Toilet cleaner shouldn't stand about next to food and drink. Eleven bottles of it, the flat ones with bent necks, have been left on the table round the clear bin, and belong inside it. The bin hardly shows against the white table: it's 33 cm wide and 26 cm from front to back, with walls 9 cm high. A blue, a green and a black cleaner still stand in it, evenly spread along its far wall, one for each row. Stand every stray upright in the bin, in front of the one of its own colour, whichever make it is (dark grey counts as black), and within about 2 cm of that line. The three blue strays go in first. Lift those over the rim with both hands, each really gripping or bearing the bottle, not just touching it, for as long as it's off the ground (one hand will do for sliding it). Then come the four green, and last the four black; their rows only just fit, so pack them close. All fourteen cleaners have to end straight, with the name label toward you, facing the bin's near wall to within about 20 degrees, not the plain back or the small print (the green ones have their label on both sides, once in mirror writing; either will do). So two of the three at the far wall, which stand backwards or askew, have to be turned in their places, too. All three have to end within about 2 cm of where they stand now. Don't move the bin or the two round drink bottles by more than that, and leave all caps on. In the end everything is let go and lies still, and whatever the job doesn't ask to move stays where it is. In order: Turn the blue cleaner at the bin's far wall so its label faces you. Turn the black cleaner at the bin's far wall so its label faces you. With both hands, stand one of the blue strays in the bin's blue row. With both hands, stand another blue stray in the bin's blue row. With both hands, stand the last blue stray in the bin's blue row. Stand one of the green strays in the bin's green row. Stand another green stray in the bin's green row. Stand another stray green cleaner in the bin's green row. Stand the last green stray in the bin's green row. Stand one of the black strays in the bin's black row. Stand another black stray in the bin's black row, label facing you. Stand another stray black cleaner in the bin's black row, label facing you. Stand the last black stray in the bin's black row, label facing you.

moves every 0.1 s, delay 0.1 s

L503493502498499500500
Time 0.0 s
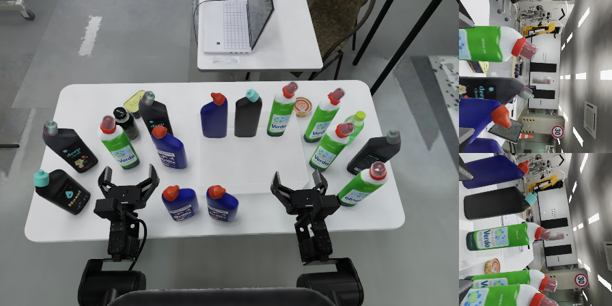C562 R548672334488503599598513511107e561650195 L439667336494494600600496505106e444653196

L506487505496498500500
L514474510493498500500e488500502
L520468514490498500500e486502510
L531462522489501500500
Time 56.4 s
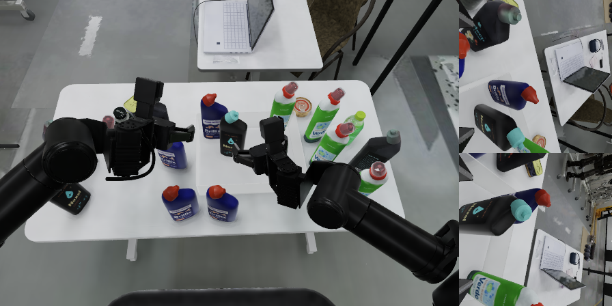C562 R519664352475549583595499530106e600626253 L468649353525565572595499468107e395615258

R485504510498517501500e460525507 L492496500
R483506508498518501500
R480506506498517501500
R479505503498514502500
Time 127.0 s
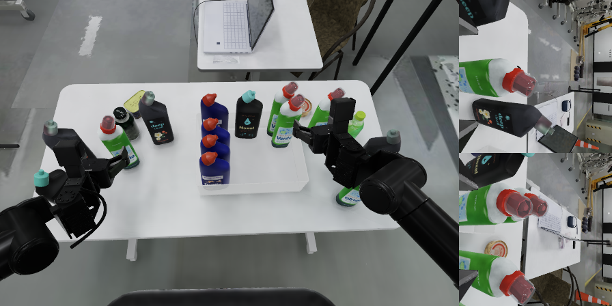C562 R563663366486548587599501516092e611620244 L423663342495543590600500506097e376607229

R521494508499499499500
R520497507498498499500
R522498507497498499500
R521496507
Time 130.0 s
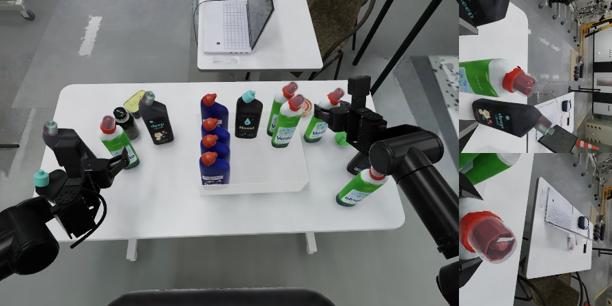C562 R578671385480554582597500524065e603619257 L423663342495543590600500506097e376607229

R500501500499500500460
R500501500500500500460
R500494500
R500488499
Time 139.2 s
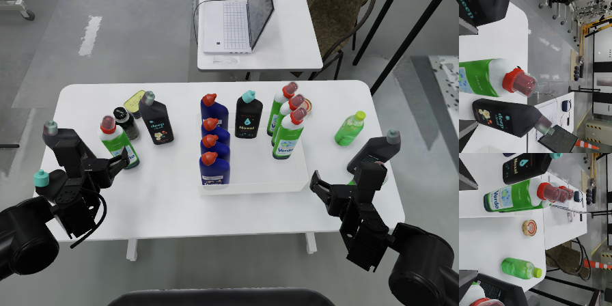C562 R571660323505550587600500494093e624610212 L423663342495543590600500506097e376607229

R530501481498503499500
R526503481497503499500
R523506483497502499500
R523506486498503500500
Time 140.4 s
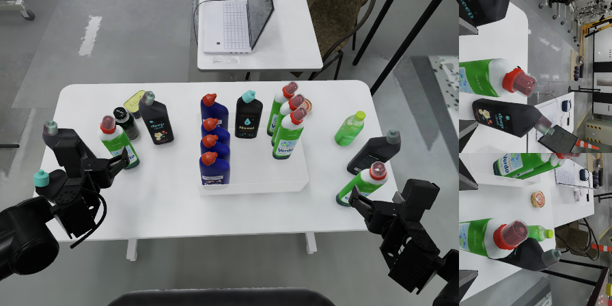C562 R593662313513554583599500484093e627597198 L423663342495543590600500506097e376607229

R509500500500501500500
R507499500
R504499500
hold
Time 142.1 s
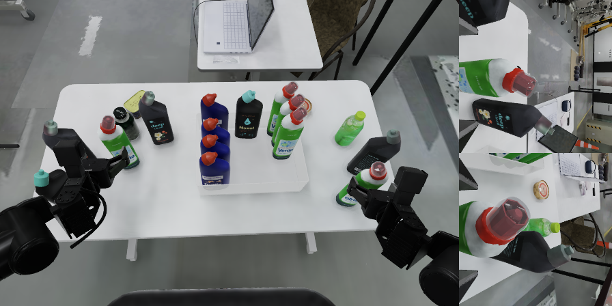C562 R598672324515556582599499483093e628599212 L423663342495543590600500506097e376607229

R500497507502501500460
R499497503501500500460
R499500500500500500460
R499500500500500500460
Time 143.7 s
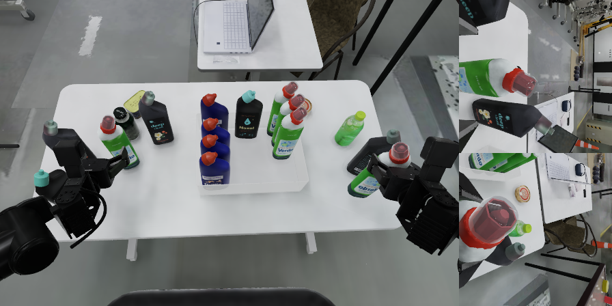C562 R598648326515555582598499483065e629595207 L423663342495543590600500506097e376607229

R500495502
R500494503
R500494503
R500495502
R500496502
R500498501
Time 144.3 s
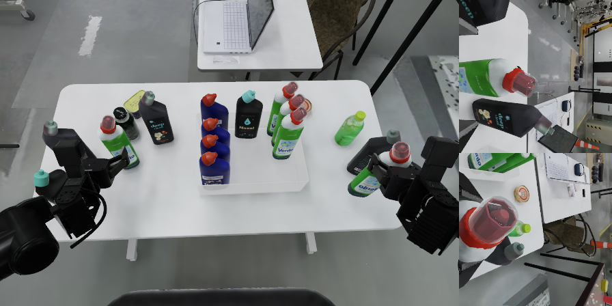C562 R598647326515555582598500482065e629595207 L423663342495543590600500506097e376607229

hold
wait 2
R491497504500498500490
R481495507500496500490
R470494510500494500490
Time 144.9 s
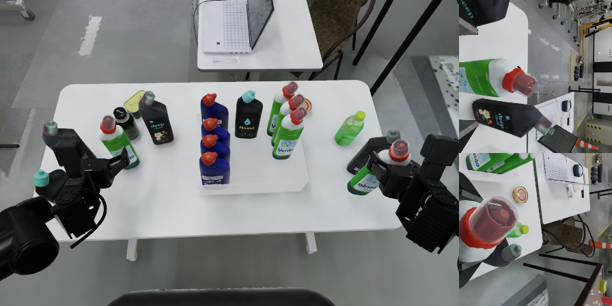C562 R596646327514554583599500484065e629594209 L423663342495543590600500506097e376607229

R466495510500494500490
R466495510500494500490
R465497510500495500490
R464497510499495499490
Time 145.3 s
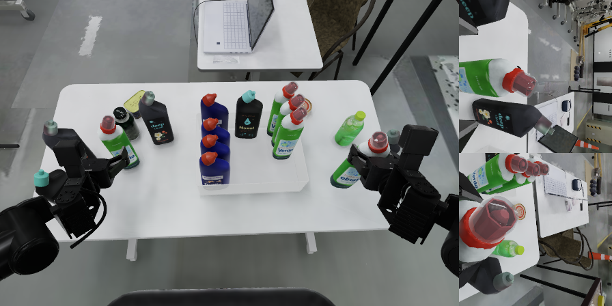C562 R584643331508554584599501490065e630586220 L423663342495543590600500506097e376607229

R467499508499494498490
R474500506499495498490
R478505503498496499490
R476502506499496499490
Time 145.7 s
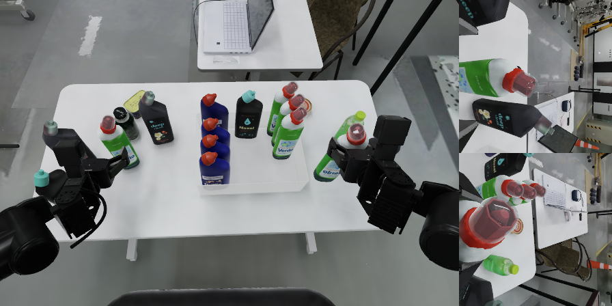C562 R572642335503554584600501495065e628573237 L423663342495543590600500506097e376607229

R473501507499496499490
R470505510499496499490
R468508513499496499490
R468510512499495499490
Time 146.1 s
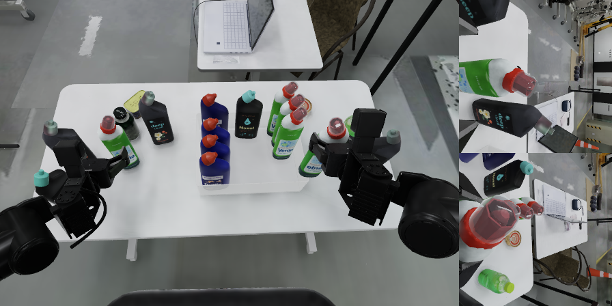C562 R561641338500554584600501500065e622568250 L423663342495543590600500506097e376607229

R472517514499495499490
R477523518499496499490
R487519512
R495520509
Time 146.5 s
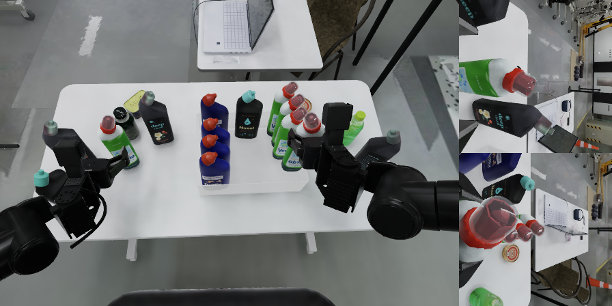C562 R550646345495554584600500506065e614567263 L423663342495543590600500506097e376607229

R500524511
R503526512
R503525509
R503527510
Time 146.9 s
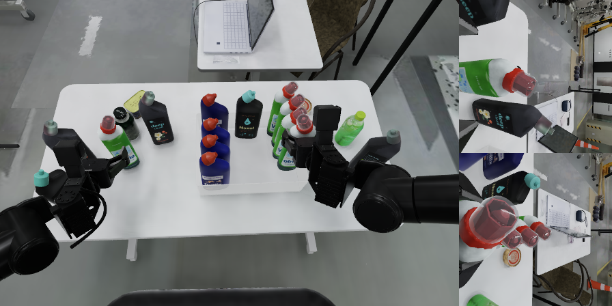C562 R549654349495554584600500506065e609571268 L423663342495543590600500506097e376607229

R502527510
R501523507
R501519505
R501516505
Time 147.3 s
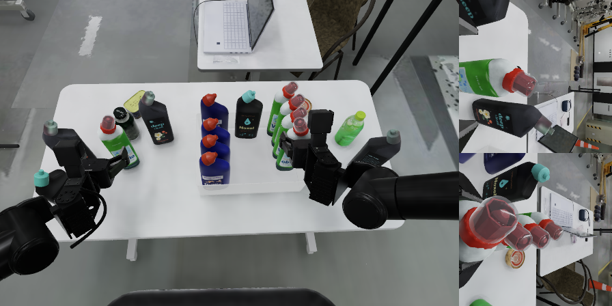C562 R550663353495554584600500506065e606576272 L423663342495543590600500506097e376607229

R501514504
R501512503
R501510502
R502509502
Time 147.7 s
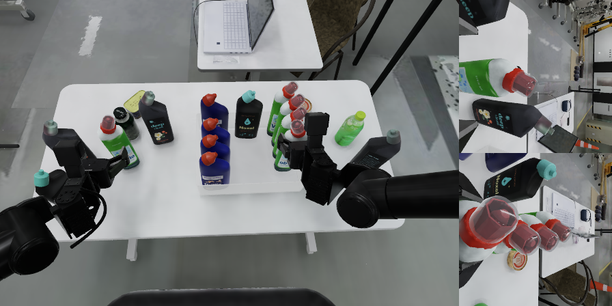C562 R549667354495555584600500506065e603579274 L423663342495543590600500506097e376607229

R502509502
R502510501
R502509501
R502505500
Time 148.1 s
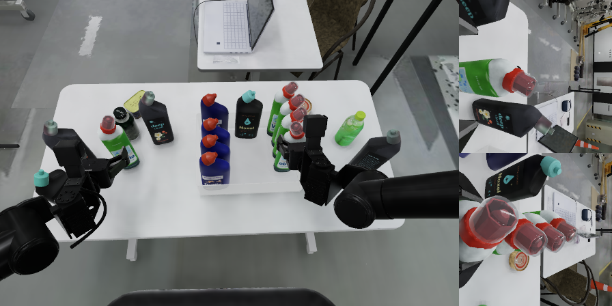C562 R549670355495555584600500506065e602581274 L423663342495543590600500506097e376607229

R502502501
R502502500500500500514
R502502500500500500513
R502502500500500500511
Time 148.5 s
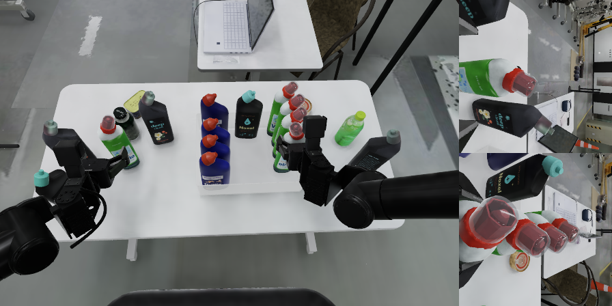C562 R549670355494554584600500506070e602581275 L423663342495543590600500506097e376607229

R504505498
R503505498
R503504498
R502503498
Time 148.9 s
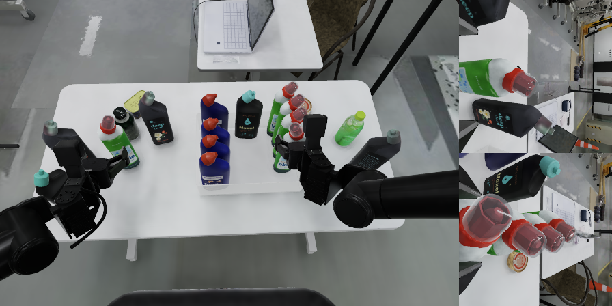C562 R549670355494554584600500506077e602581275 L423663342495543590600500506097e376607229

R501502499
hold
hold
hold
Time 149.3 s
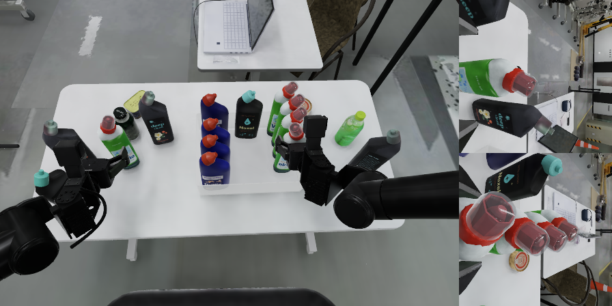C562 R550671355495554584600500506077e603581274 L423663342495543590600500506097e375607229

hold
R500495493 L499500500500504500500
R501491485 L497500500500507500500
R501488484 L493500500500507501500
R501488488 L495500500500507501500
R500489491 L496500500500506501500
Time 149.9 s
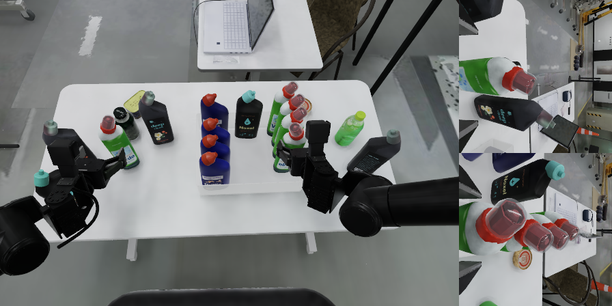C562 R550669349495555583600500507077e605579272 L423663342504542590600499496097e374604227

R500491492 L496501500500505500500
R501493494 L497501500500503500500
R501494496 L497501499500502500494
R500494496 L498501499500504500494
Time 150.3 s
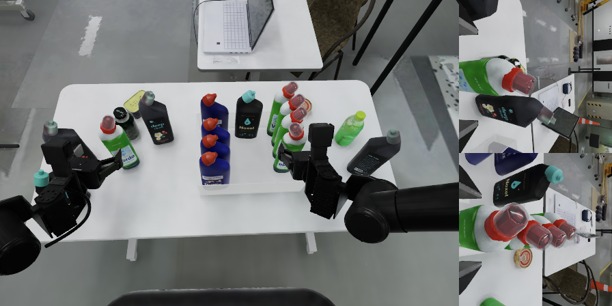C562 R550666346495555584600500506077e607578270 L422663342510542590599499489096e373601226

R500494495 L497501499500504501495
R500494494 L496501500500504501500
R500495496 L498501500
R500496499 L498501500
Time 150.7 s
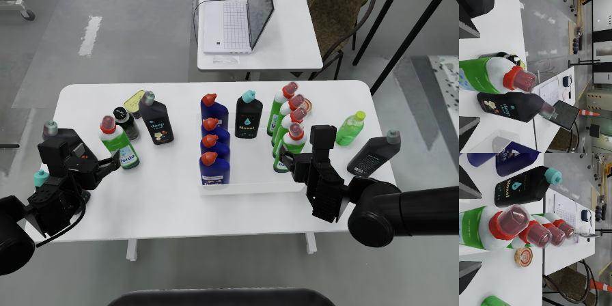C562 R550665344495555584600500506077e608577269 L421663342515542589599500484091e373600226

R500497501
R499498501
R499498500
R499498500
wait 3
L502505511
L503510522
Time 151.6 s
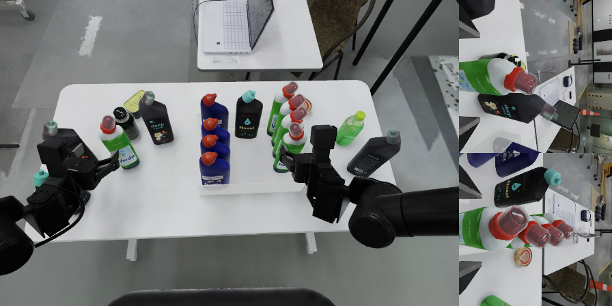C562 R550664344495555584600500506077e609577269 L421664342515543589599500483091e373601227

L506513529500501499500
L506512533
L505509528
L504506523
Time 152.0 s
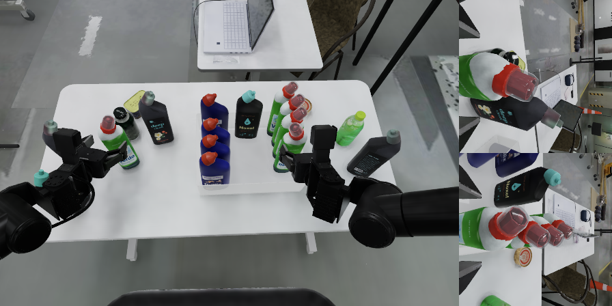C562 R550664344495554584600500506077e609577269 L423669353516543589598500482091e377609232

L501502512501500500460
L500500504501500500460
L500500501500500500460
L500500501500500500460
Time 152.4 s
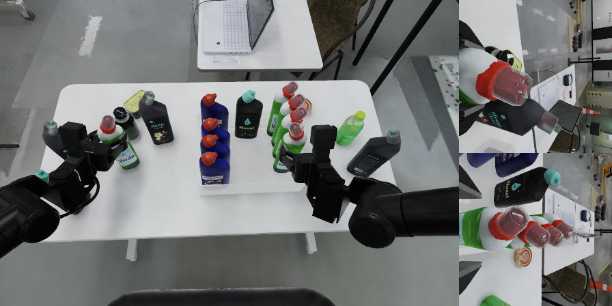C562 R550664344495554584600500506077e609577269 L423670357516542589598500482062e380612235

L500500500500500500460
L500500500500500500460
L500500500500500500460
L500493499
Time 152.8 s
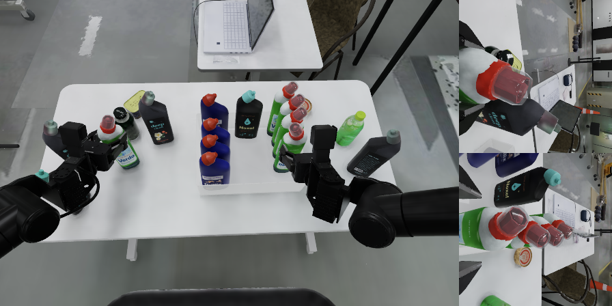C562 R550664344495554584600500506077e609577269 L423670357516542589598500482061e380612235

L501485498
L504484495
L508484495
L515488487
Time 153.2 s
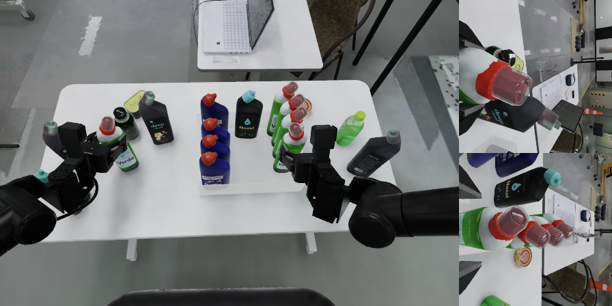C562 R550664344495554584600500506077e609577269 L424669355516544589598500482061e379610234

L520491479
L526494475
L528495475
L528494476
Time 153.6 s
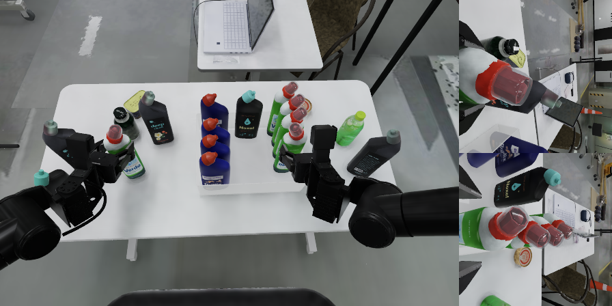C562 R550664344495554584600500506077e609577269 L432667346515543589599500483061e377609232

L529494477
L530494477
L532495477
L521495487e504509496
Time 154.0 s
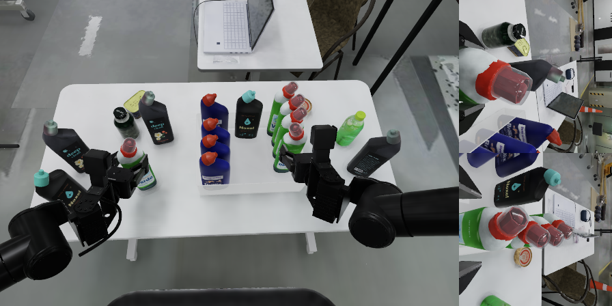C562 R550664344495554584600500506077e609577269 L443667337515543589599501483061e378611230

L521495487e505511496
L525493485
L535494480501500498490
L522495488
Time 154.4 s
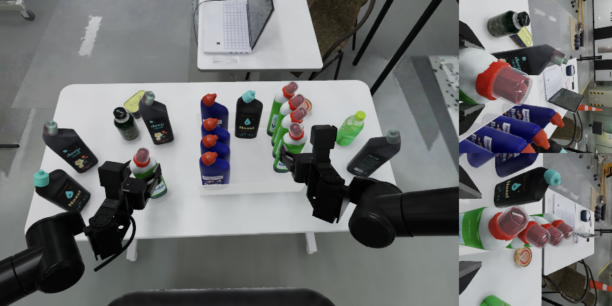C562 R550664344495554584600500506077e609577269 L452667330515543589599501483061e380615229

L522495488
L526494485
L525495487
L518495492
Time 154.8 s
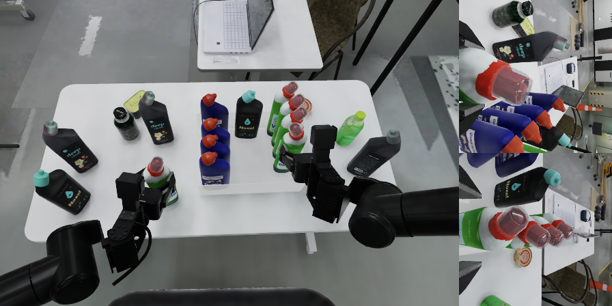C562 R550664344495554584600500506077e609577269 L461667324515543589599500483061e383620229

L513495495
L525495489
L531495486
L537495485
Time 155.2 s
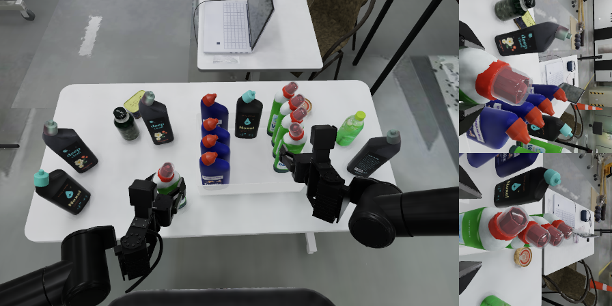C562 R550664344495554584600500506077e609577269 L468667321514543589599501484061e386624230

L538495487
L538494488501502499490
L538493491501503499490
L538493495502503499490e526520504
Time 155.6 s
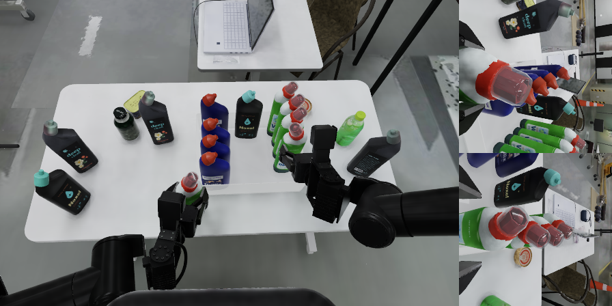C562 R550664344495554584600500506077e609577269 L482668315516544588598501482061e395633232

L539494497502503499490e528520504
L523495499
L520494502501502498490
L522495505501503499490
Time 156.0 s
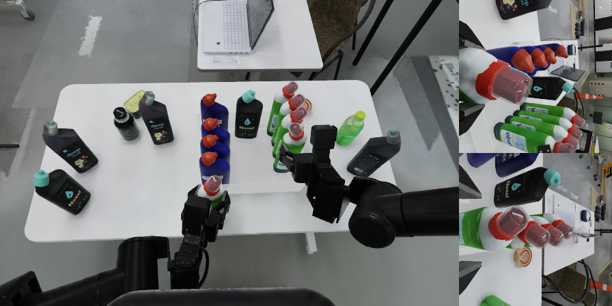C562 R550664344495554584600500506077e609577269 L494668314519544588598500478061e404639234

L526493505501504499490
L521494505501503499490
L516494504
L513495504502502499490
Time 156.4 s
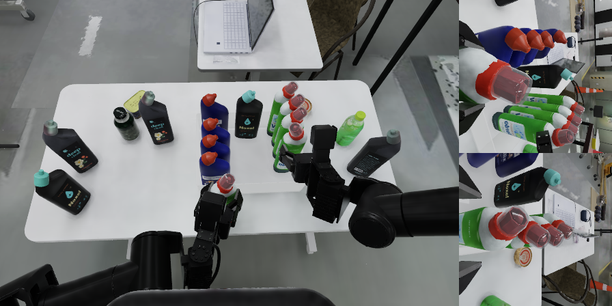C562 R550664344495554584600500506077e609577269 L503668315523544587597500474061e409641238

L511494505
L509494505501502500490
L509494505
L508494505501502499490
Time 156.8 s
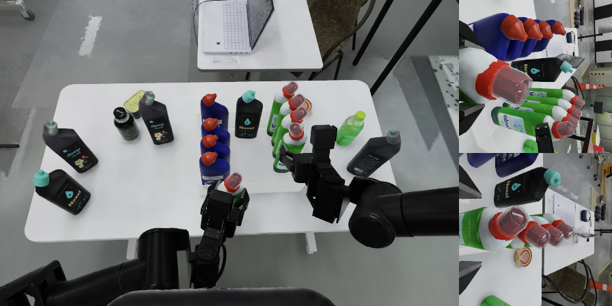C562 R550664344495554584600500506077e609577269 L506668316525544586596501472061e412642239

L508494504
L507494504
L505494503
L502494502
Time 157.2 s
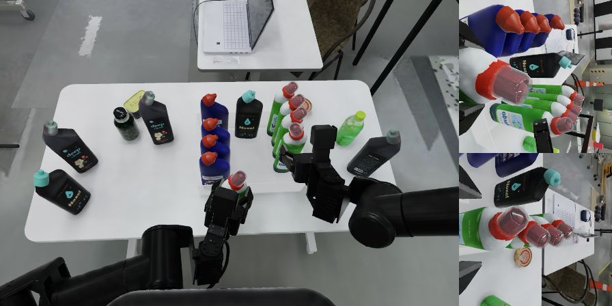C562 R550664344495554584600500506077e609577269 L509668317527544586595500470061e413642241

L501495502
L501495502
L501495501
L501495501
L501495501
L501496501
L501497501
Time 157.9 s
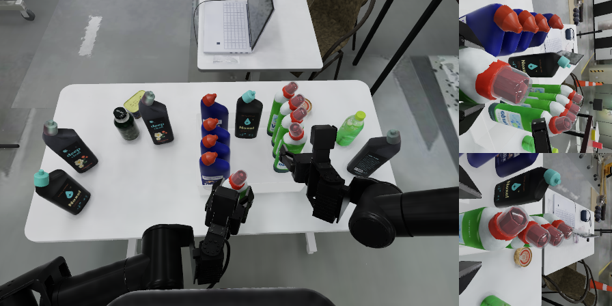C562 R550664344495554584600500506077e609577269 L509667317527543586595500470061e413642241

hold
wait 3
L500503500
L500506500
L500509499
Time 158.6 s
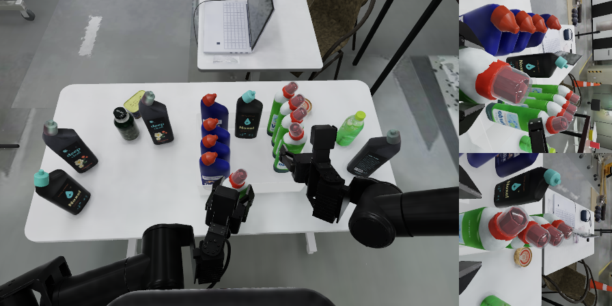C562 R550664344495554584600500506077e609577269 L509666318527542587596500471061e413642241

L500511498
L500511498
L500512498
L500509498
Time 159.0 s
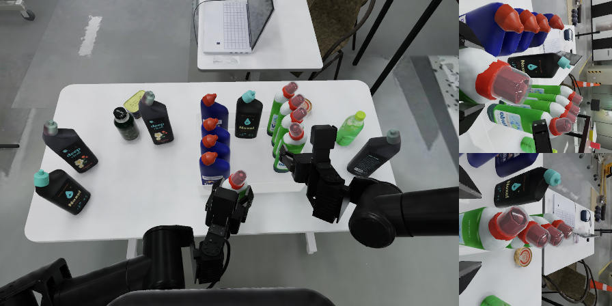C562 R550664344495554584600500506077e609577269 L509669318527542587596500471061e414642240

L500506498
L501504498
L501504498500501500530
L500504498500501500530
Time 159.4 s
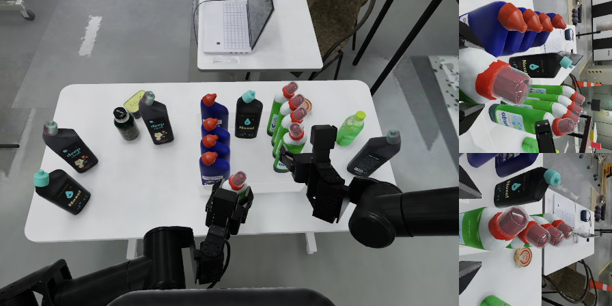C562 R550664344495554584600500506077e609577269 L509670318527542587596500470062e414642240

L499505498499500501526
L499506498498500501509
L500505498
L500503499
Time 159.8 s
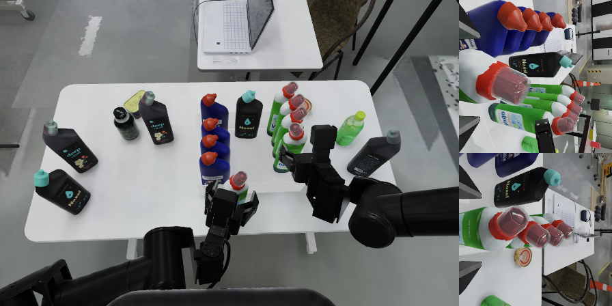C562 R550664344495554584600500506077e609577269 L509670318527542587595500470090e414642240

L500502499
hold
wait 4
L496495488
L492489477
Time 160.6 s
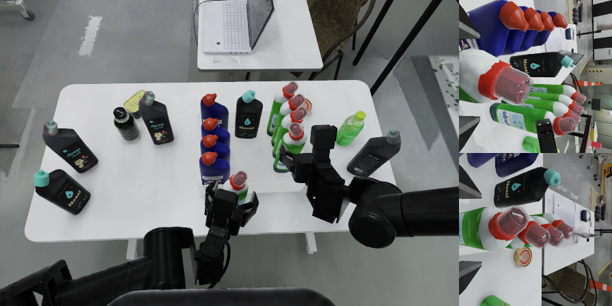C562 R550664344495554584600500506077e609577269 L509670317527542587596500470090e413642239

L492488475
L493490478
R493500490501497500500 L492492482500501500500
R486501480503495500500 L491494485499502500500
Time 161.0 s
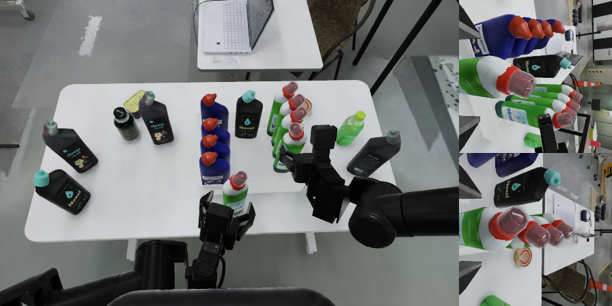C562 R550663343494554584600500507077e609577269 L506666308527542586595500470090e409641236

R482504472503494500500 L487495492499502501500
R480506468502494500500 L485496497499502501500
R481506470501494501500 L486496500
R480505470500494501500 L480496507500500500500
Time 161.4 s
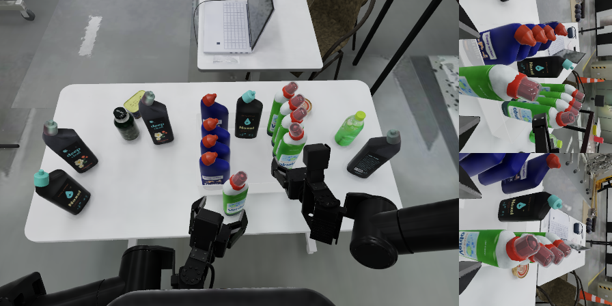C562 R542663334486549586599500516077e609579269 L501665305529544585595500467090e402638234

R479504470501494500500 L474496513499500500500
R477504470501493500500 L471496517
R479505472500493500500 L472494521501498500500
R480504474499494500500 L472496525500497500500
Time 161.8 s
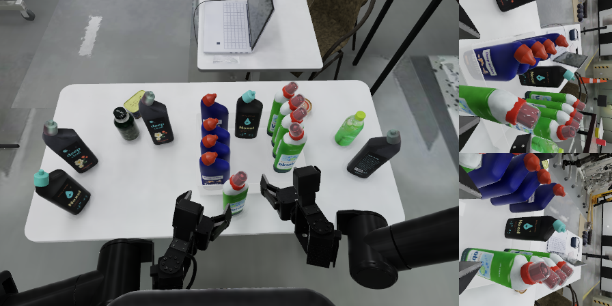C562 R534663322478546586597499525077e608582270 L492664309529546584594499467090e395633234

R480503475499495500500 L470497528501496501500e488489497
R487502484500496500500 L480497519501497501500e493495496
R491502489499497500516 L481499517500498500515
R491502489499498500516 L478500523500497500515
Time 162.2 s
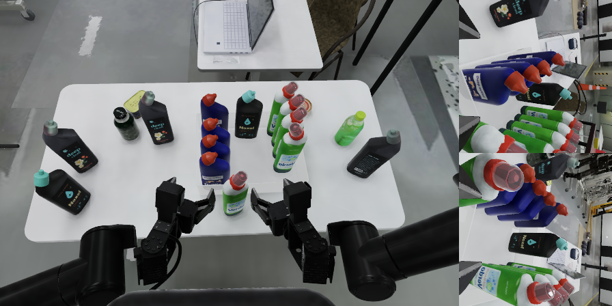C562 R528663315473546585595500531079e606584271 L483664317526546585596500470092e391629233

R488501487499497500512 L471499530502495501511
R492501491 L483497520502497500500
R493500494499499500500 L483499520501497500500
R492500494498499499500 L480499525501497499500
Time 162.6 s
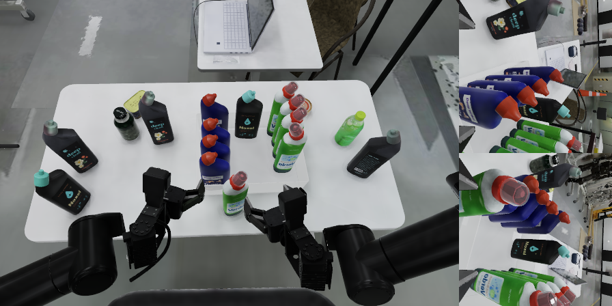C562 R525663311471547584594500533093e605585272 L474665326523546586597500475105e389626234

R490500493498498500500 L473498531501496500500
R493499496 L482498520
R489498494499499499500 L483497521502497500500
R482498490497499499500 L481499526501497500500
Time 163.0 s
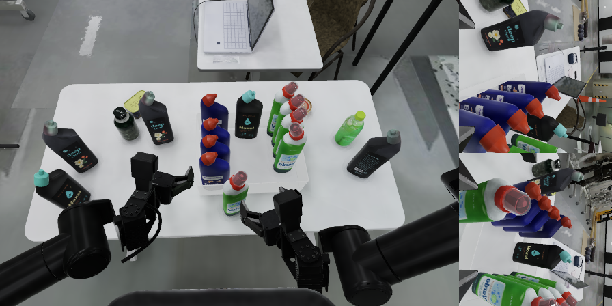C562 R522663309470548582594500534093e603585274 L467665334520546587598500478105e388624235

R477498488497498500500 L476499532501496500500
R485499491 L485497522502497500500
R487501494497499499500 L486499522502497500500
R487501496497501499500 L484500527501497500500
